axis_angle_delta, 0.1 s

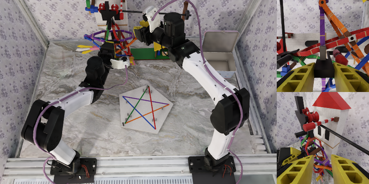R 477 2 368, 69 70 -19, 72 -70 3, 30. L 465 125 268, 97 -25 -1, 0 1 -100, 30. Camera -152 2 953, 49 1 -87, -1 -100 -2

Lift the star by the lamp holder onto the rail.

right rotation: 0.45 -0.89 -0.04 0.1; gripper: 3.0
left position: 0.5 0.1 0.0; rotation: -0.30 -0.44 -0.85 0.3; gripper: 0.0
